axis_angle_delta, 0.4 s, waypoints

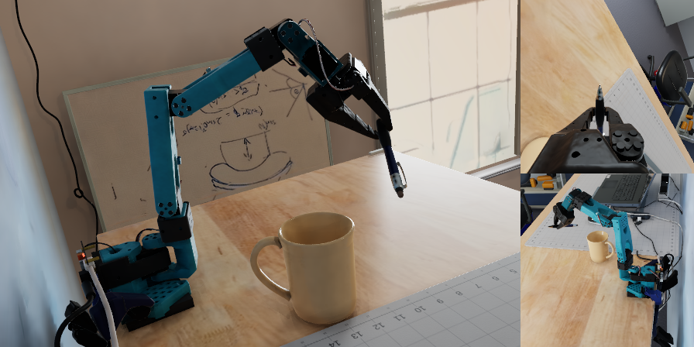R 273 -109 174, 58 -22 -79, 56 -60 58, 11. Camera -76 -541 315, 37 87 -32, 89 -43 -15

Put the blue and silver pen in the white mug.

position: -3.4 -2.5 2.7; rotation: 0.36 -0.40 -0.84 24.5; gripper: 0.0
